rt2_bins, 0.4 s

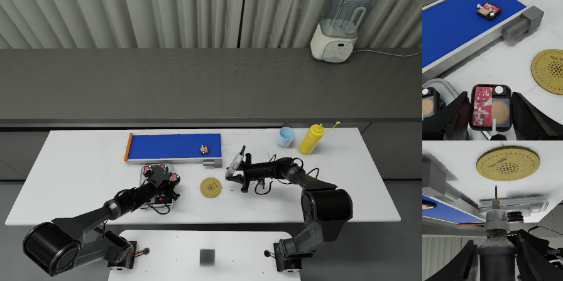R 268 -92 124, 15 83 -53, -98 18 0, 33. L 252 133 106, 64 -44 -64, -61 -79 -7, 36. Camera -133 -25 933, 57 1 -82, 1 -100 0

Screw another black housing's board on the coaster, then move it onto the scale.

0 128 128 128 128 128 128 234 128 173 128 127 123 167 191
